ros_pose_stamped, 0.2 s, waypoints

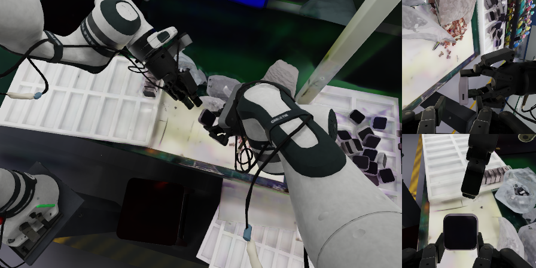R 497 48 160, -12 72 -69, 99 17 1, 47. L 499 112 199, -11 -84 -53, 10 -54 83, 47. Camera 245 -95 853, 27 20 -94, 58 -81 0
right_pose: {position: {x: 0.4971, y: 0.0478, z: 0.1605}, orientation: {x: -0.591, y: -0.704, z: -0.257, w: 0.299}}
right_gripper: {position: 0.0470}
left_pose: {position: {x: 0.4985, y: 0.1117, z: 0.1987}, orientation: {x: 0.876, y: 0.017, z: -0.074, w: 0.477}}
left_gripper: {position: 0.0468}

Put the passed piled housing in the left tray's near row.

right_pose: {position: {x: 0.4935, y: 0.0475, z: 0.1627}, orientation: {x: -0.589, y: -0.704, z: -0.256, w: 0.301}}
right_gripper: {position: 0.0068}
left_pose: {position: {x: 0.4985, y: 0.1114, z: 0.1972}, orientation: {x: 0.876, y: 0.017, z: -0.074, w: 0.476}}
left_gripper: {position: 0.0472}
